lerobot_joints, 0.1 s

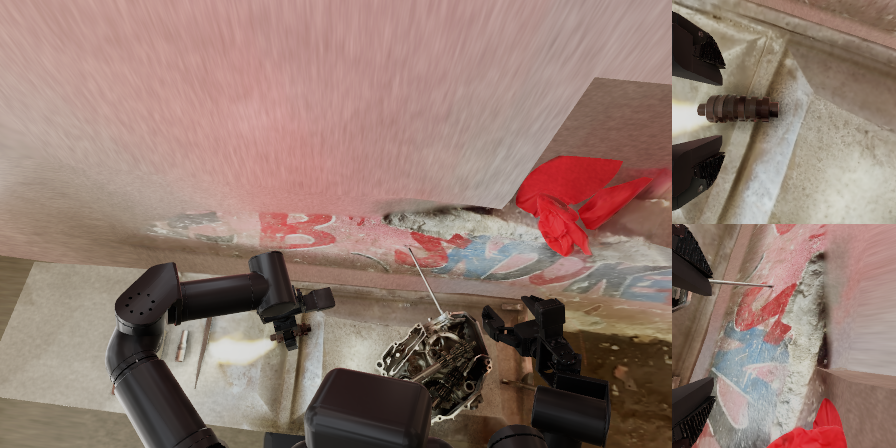R joints 23 -15 -33 -154 -8 74 38, 373 -349 229, 79 18 -59, 23 -97 2, 82. L joints 89 141 67 -111 78 69 0, 348 180 68, -1 1 -100, -96 -26 0, 56. Camera 64 44 1300, 43 0 -90, -1 -100 -1
{"right_j1.pos": 22.7, "right_j2.pos": -15.3, "right_j3.pos": -33.3, "right_j4.pos": -153.7, "right_j5.pos": -7.6, "right_j6.pos": 73.7, "right_j7.pos": 37.8, "right_grip.pos": 100, "left_j1.pos": 88.8, "left_j2.pos": 140.9, "left_j3.pos": 67.0, "left_j4.pos": -110.7, "left_j5.pos": 78.0, "left_j6.pos": 68.6, "left_j7.pos": 0.3, "left_grip.pos": 68}

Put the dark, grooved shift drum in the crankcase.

{"right_j1.pos": 22.7, "right_j2.pos": -15.3, "right_j3.pos": -33.3, "right_j4.pos": -153.7, "right_j5.pos": -7.6, "right_j6.pos": 73.7, "right_j7.pos": 37.8, "right_grip.pos": 100, "left_j1.pos": 90.0, "left_j2.pos": 141.6, "left_j3.pos": 66.4, "left_j4.pos": -109.2, "left_j5.pos": 76.7, "left_j6.pos": 67.3, "left_j7.pos": 0.3, "left_grip.pos": 68}
